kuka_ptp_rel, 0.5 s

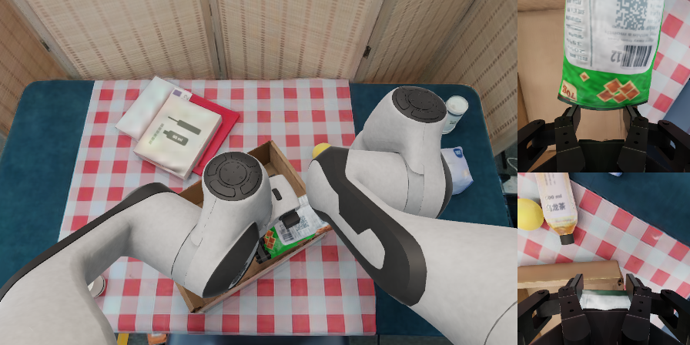R joints -22 -4 26 -141 9 135 15, 464 -204 181, -3 7 -100, -88 -47 -1, 50. L joints -12 -7 -22 -145 -7 140 -11, 376 -9 174, 0 -4 -100, -89 -46 2, 50. Camera 217 -30 869, 40 1 -92, 1 -100 -1

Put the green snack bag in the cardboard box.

R: PTP_REL {A1 3.86, A2 4.64, A3 2.14, A4 5.04, A5 -3.07, A6 -0.51, A7 6.19}
L: PTP_REL {A1 2.70, A2 -2.73, A3 4.34, A4 -3.10, A5 -0.86, A6 0.34, A7 5.63}
L: GRIP(50.1)
